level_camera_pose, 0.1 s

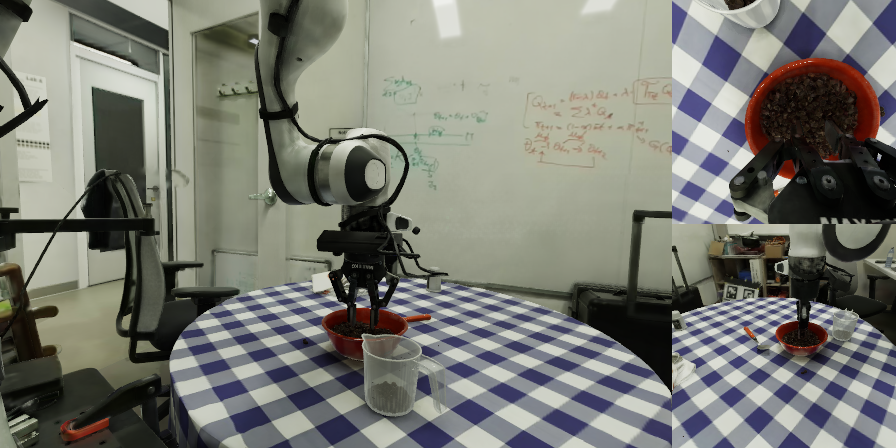R 55 239 639, 0 100 0, -95 0 30, 34. Camera 298, 0 9 100, 100 -2 0
R514560410500600500405500530034

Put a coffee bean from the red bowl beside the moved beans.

R514563410500600500404500529033
